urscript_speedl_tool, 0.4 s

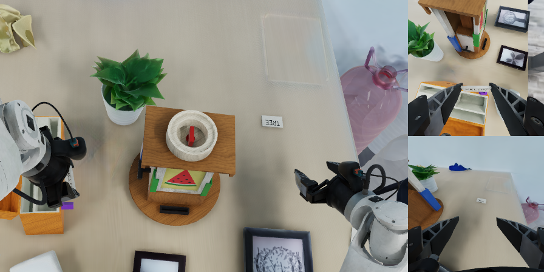R 448 1030 486, -31 59 75, 93 3 35, 80. L -73 963 397, 38 92 12, 27 1 -96, 55. Camera 1170, 17 87 47, 98 -19 0

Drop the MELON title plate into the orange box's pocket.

speedl(in_tool([0.000, 0.000, 0.000, 0.00, 0.00, 0.00]), a=5) # right
rq_move(0) # right
speedl(in_tool([-0.032, -0.009, 0.001, -0.06, -0.03, 0.10]), a=5) # left
rq_move(210) # left
